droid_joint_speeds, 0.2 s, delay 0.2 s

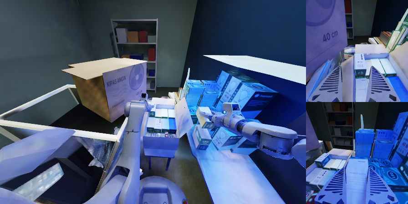R joints -86 -37 38 -148 67 -54 -20, 504 -344 302, 88 5 -47, 6 -100 0, 71. L joints 41 -18 13 -118 30 74 -14, 668 71 231, 81 -12 -58, -14 -99 0, 91. Base. Camera 51 25 716, 81 0 -58, 0 -100 0

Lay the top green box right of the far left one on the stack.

[-0.01, 0.03, -0.19, 0.09, -0.05, 0.00, -0.15, 0.43, -0.36, 0.02, -0.14, 0.61, -0.52, -0.10, 0.47, 0.23, 0.000, 0.000, 0.00]
